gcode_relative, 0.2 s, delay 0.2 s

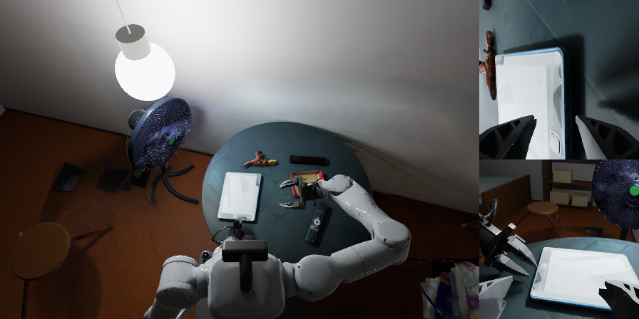R 375 -175 203, 4 93 -38, 100 -4 0, 78. L 313 18 38, 78 -23 -59, -58 9 -81, 34. Camera -102 -4 1391, 49 1 -87, -2 -100 -3

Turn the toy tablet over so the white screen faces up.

T1 G91 G1 X0.0 Y0.0 Z0.0 A0.0 B0.0 C0.0 S78.8
T2 G91 G1 X-7.8 Y16.2 Z25.9 A0.1 B0.0 C-7.3 S55.5
